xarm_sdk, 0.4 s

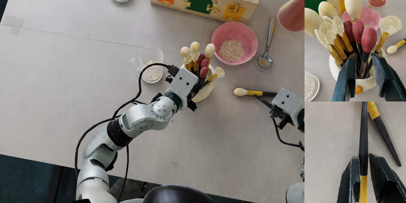R 372 -243 43, 29 31 -91, 90 -40 15, 12. L 377 8 121, 80 -41 -43, -43 -90 7, 21. Camera 91 54 908, 24 6 -97, 25 -97 0
right.set_servo_cartesian([371.6, -242.8, 43.4, 170.9, -23.5, 69.8])
right.set_gripper_position(123)
left.set_servo_cartesian([377.3, 8.4, 120.7, 171.4, -63.9, -17.6])
left.set_gripper_position(214)

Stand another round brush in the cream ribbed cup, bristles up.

right.set_servo_cartesian([371.3, -240.0, 57.3, 171.8, -24.0, 69.8])
right.set_gripper_position(0)
left.set_servo_cartesian([377.2, 8.3, 120.8, 171.4, -63.9, -17.6])
left.set_gripper_position(213)
